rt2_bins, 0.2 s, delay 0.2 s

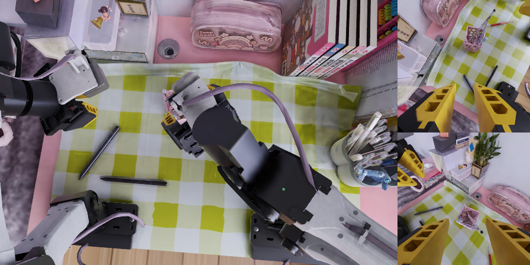R 216 26 240, 63 54 -56, 68 -73 6, 59. L 214 208 226, 24 -43 -87, -86 -50 1, 29. Camera 49 -8 801, 21 2 -98, 7 -100 0

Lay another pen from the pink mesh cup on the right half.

0 125 136 114 137 116 129 92 128 128 128 128 128 128 174
